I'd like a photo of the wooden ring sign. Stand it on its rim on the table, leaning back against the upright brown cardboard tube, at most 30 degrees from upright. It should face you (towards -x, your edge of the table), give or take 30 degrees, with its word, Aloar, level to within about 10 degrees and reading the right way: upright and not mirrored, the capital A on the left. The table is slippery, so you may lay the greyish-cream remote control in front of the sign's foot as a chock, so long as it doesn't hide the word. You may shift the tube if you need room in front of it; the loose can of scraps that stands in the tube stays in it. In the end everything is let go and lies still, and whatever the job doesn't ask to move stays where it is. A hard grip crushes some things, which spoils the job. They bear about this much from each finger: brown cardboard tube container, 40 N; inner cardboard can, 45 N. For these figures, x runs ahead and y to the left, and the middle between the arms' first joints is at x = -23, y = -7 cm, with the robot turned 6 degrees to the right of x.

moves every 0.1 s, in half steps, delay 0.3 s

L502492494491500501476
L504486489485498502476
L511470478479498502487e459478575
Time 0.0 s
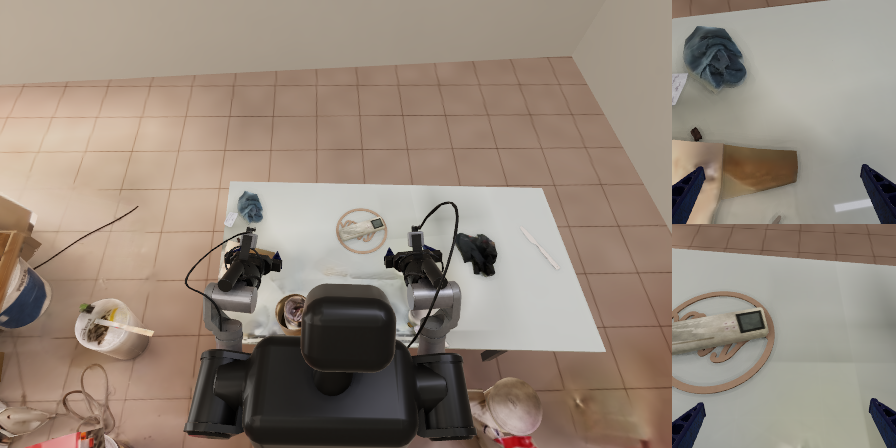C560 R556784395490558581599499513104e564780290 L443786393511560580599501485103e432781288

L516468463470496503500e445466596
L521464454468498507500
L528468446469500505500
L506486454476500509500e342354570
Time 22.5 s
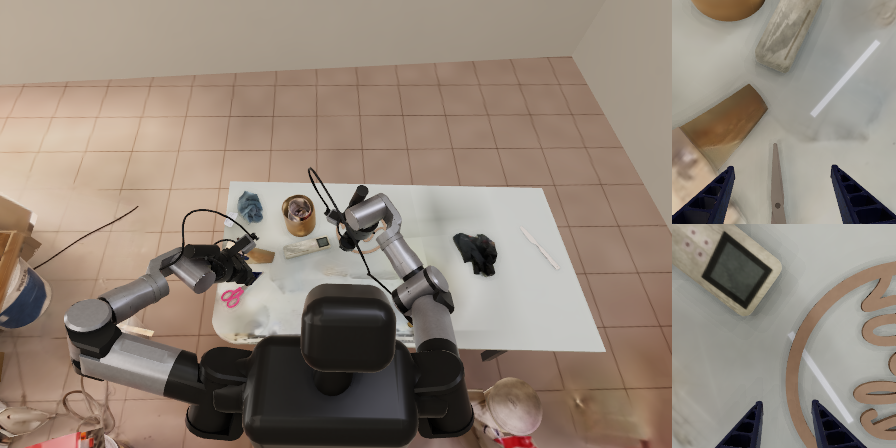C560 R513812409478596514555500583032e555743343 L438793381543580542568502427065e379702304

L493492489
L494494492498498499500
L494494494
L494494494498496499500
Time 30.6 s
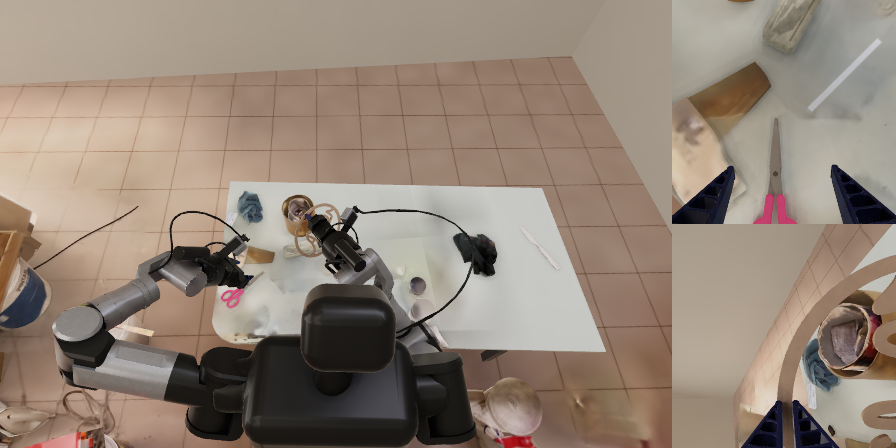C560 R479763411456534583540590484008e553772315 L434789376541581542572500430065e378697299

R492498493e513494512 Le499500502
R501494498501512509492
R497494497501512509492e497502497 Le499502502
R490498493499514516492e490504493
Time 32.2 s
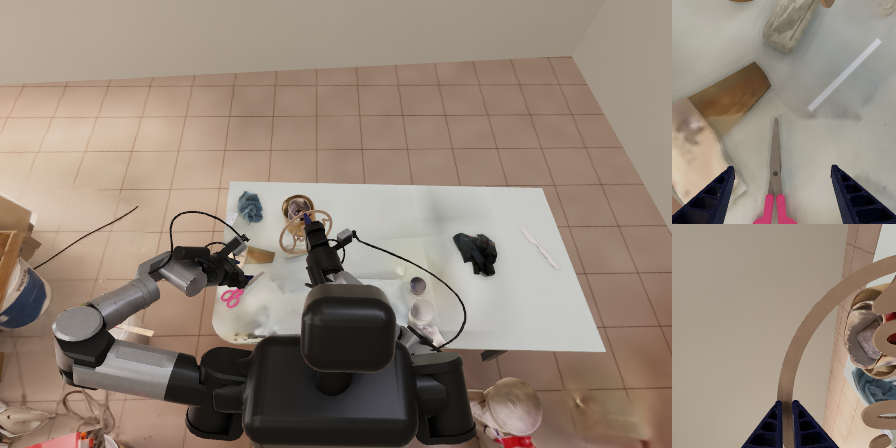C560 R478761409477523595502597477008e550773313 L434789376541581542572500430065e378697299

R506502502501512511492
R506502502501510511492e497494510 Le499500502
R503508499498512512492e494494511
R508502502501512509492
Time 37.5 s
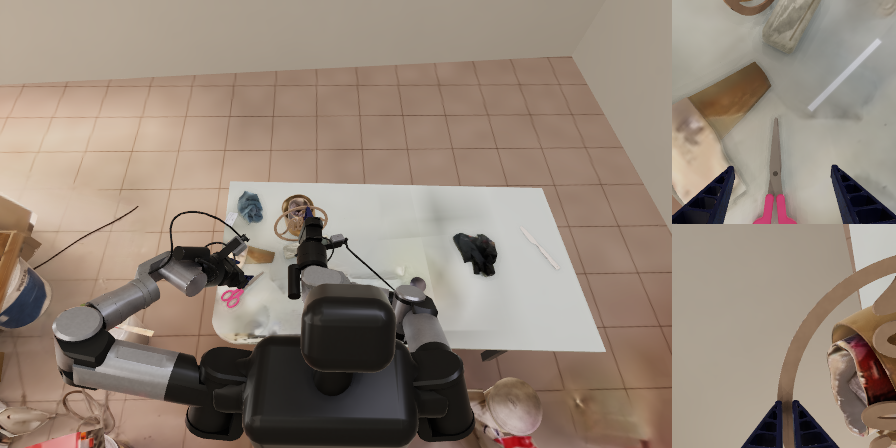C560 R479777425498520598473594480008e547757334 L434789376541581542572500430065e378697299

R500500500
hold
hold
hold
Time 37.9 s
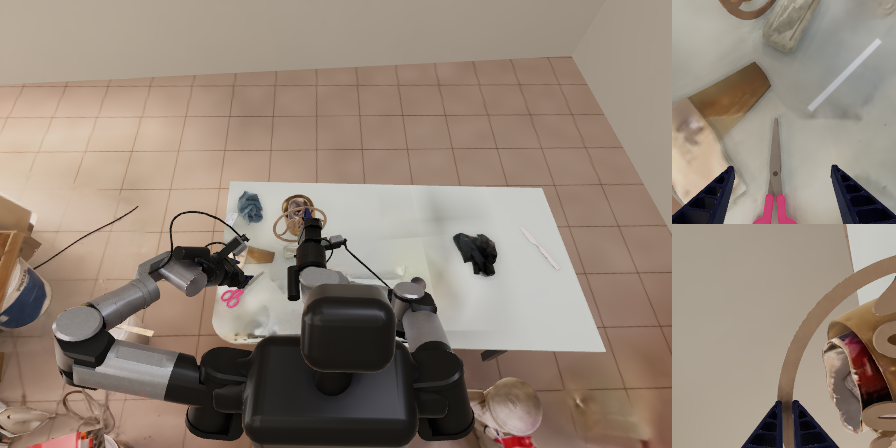C560 R478778425497520598473594480008e547755335 L434789376541581542572500430065e378697299

R502500501500500500524
R502500501500500500524
R500500500500500500518
hold
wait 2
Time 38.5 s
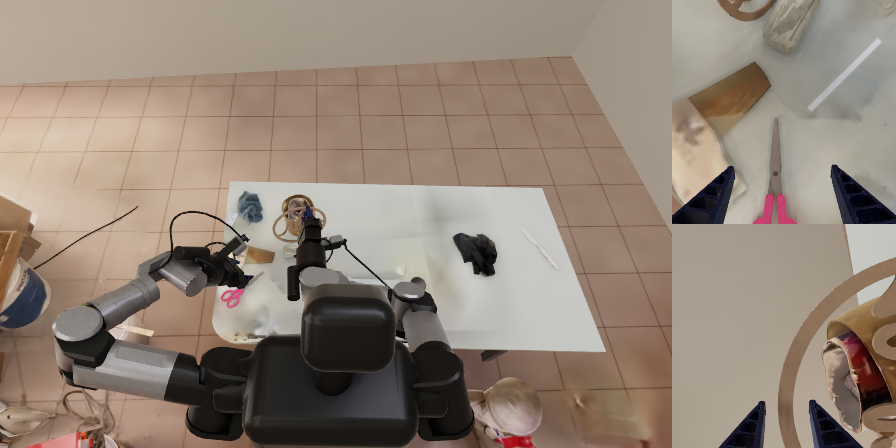C560 R478778425497520598472594480030e547755335 L434789376541581542572500430065e378697299

hold
R503492471
R505482443
R502482434
R499488458
R497464451
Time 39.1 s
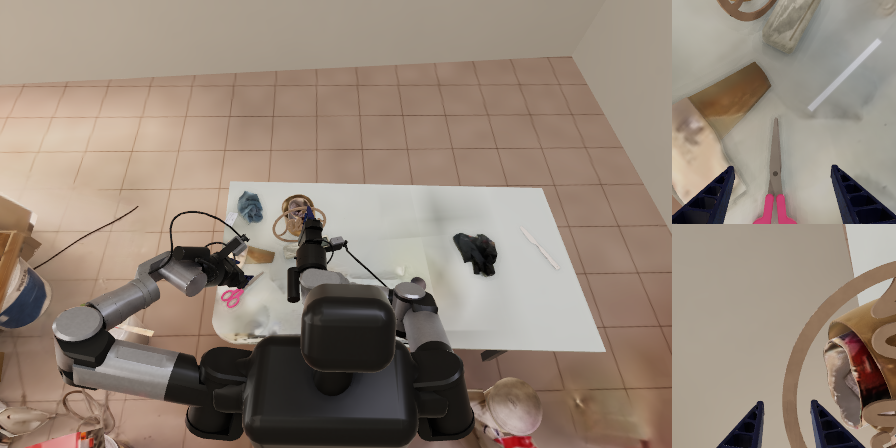C560 R479776421498520598472594480031e548756335 L434789376541581542572500430065e378697299

R498436434
R492454453
R494484486
hold
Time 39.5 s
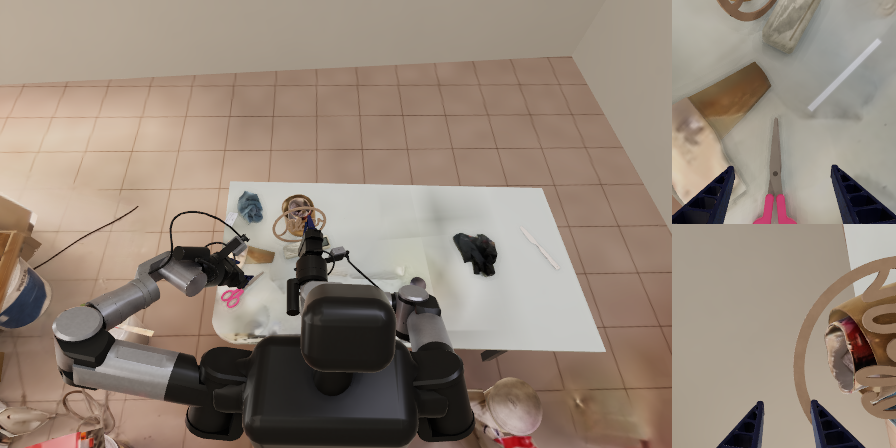C560 R480770410498520598473594480031e550757333 L434789376541581542572500430065e378697299

hold
hold
hold
hold
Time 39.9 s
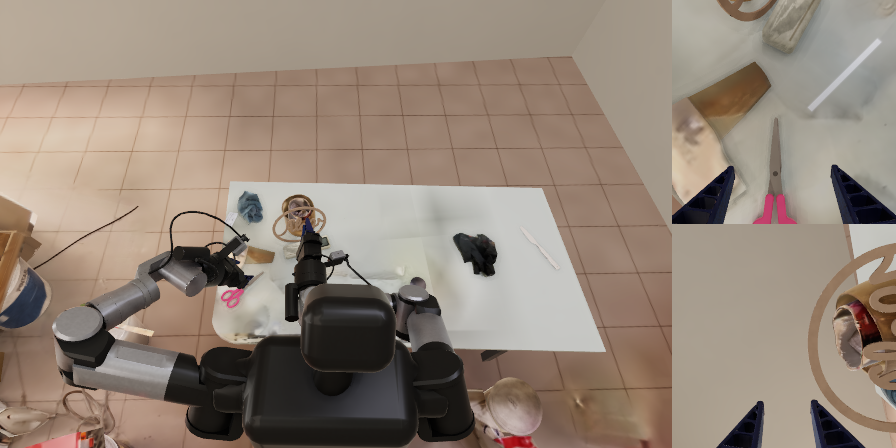C560 R479767407497520598472594480031e550757334 L434789376541581542572500430065e378697299

hold
hold
hold
hold
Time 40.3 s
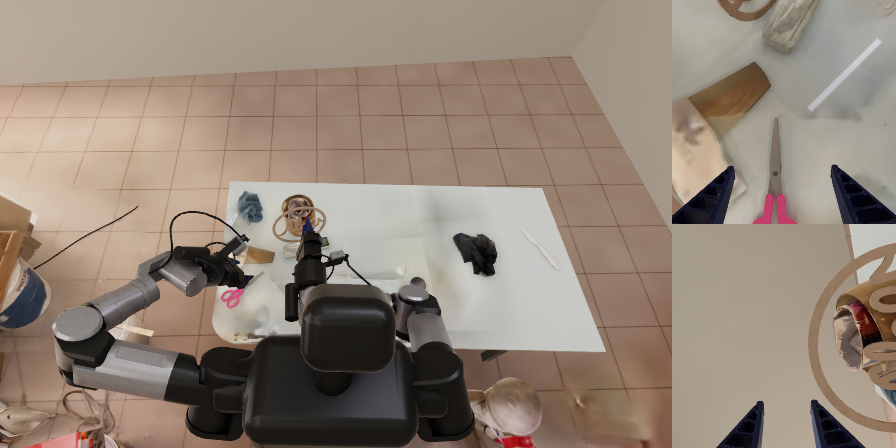C560 R479766407497520598472594480031e550757334 L434789376541581542572500430065e378697299

hold
hold
hold
hold
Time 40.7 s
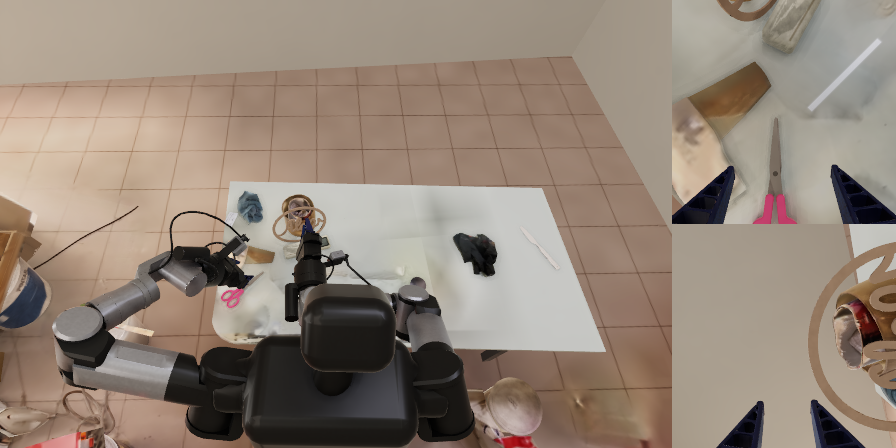C560 R479766407497520598472594480031e550757334 L434789376541581542572500430065e378697299

done
